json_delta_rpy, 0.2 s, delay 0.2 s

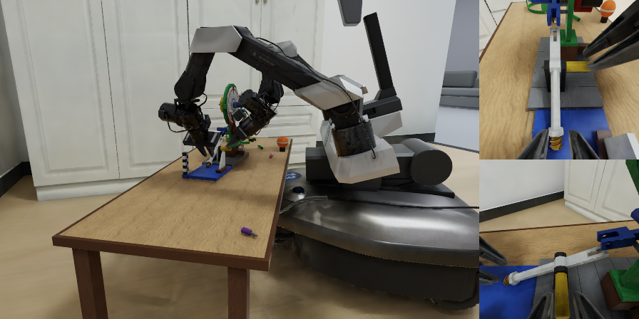R 335 28 383, 74 -8 -67, -9 -100 2, 20. L 388 109 365, -8 -61 -79, -99 11 2, 20. Camera 76 1048 600, 21 -95 -25, -98 -21 0

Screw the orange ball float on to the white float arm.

{"right": {"position": {"x": -8.1, "y": -6.6, "z": 3.2}, "rotation": {"roll": 0.2, "pitch": 0.3, "yaw": -1.0}}, "left": {"position": {"x": 0.2, "y": -0.5, "z": -0.4}}}
